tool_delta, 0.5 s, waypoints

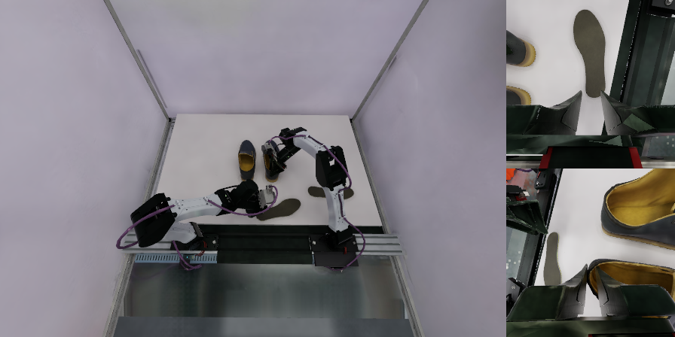R 87 876 477, -74 54 -41, -25 35 90, 15. L 35 878 295, 72 69 12, 18 -1 -98, 38. Camera 946, 0 87 50, 100 0 0

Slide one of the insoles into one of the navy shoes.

R499500500500500500485 L506501500505504496501
